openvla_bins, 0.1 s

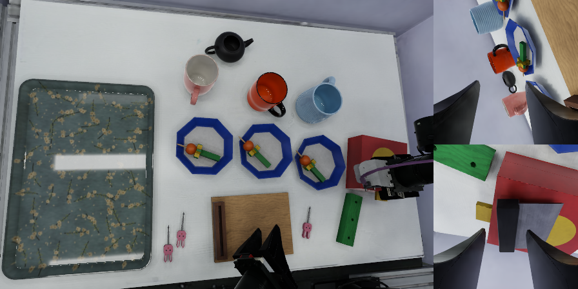R 439 94 702, -20 30 93, -8 -95 29, 46. L 112 195 588, 59 -48 65, -55 35 76, 52. Camera 708, 21 -15 -97

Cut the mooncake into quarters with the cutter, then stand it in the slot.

127 129 131 128 128 128 147 128 128 128 128 128 128 162
